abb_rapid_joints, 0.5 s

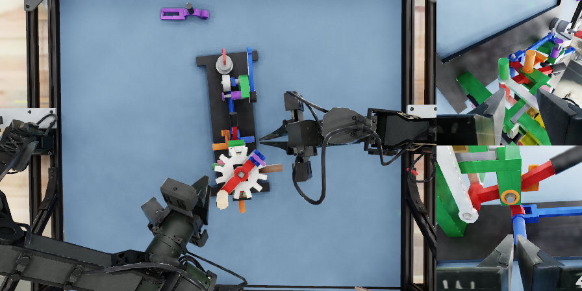R joints -5 96 20 47 -11 -1, 1 -85 64, -12 88 -45, 99 11 -6, 3. L joints -31 120 91 -59 -52 158, -92 46 126, 66 -43 -62, 71 7 71, 29. Camera 4 2 697, -2 3 -100, 0 -100 -3
T_ROB_R: MoveAbsJ [-5.5,95.8,20.5,47.0,-11.5,-0.9], vmax, fine, tool0;
T_ROB_R: g_MoveTo 3.0;
T_ROB_L: MoveAbsJ [-31.0,119.9,90.7,-58.9,-51.9,157.5], vmax, fine, tool0;
T_ROB_L: g_MoveTo 28.9;

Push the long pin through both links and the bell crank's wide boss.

T_ROB_R: MoveAbsJ [7.1,102.5,16.1,72.1,2.6,0.9], vmax, fine, tool0;
T_ROB_R: g_MoveTo 2.8;
T_ROB_L: g_MoveTo 29.8;
